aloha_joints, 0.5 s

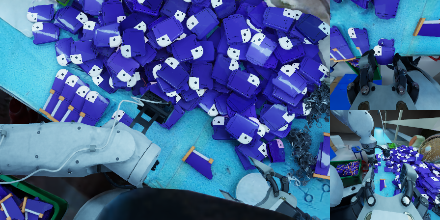R joints -34 -8 -24 -125 -57 11 -41, 237 -103 221, 48 88 -1, 87 -48 12, 74. L joints 42 -55 -9 -116 40 57 -79, 250 92 62, 8 -3 -100, -35 -94 0, 48. Camera 189 21 1050, 17 4 -99, 21 -98 0
[0.730, -0.957, -0.155, -2.032, 0.698, 0.996, -1.374, 0.40, -0.595, -0.143, -0.425, -2.182, -0.993, 0.189, -0.711, 0.62]

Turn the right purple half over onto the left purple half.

[0.789, -0.988, -0.154, -1.960, 0.700, 0.953, -1.304, 0.30, -0.595, -0.143, -0.425, -2.182, -0.993, 0.189, -0.711, 0.63]
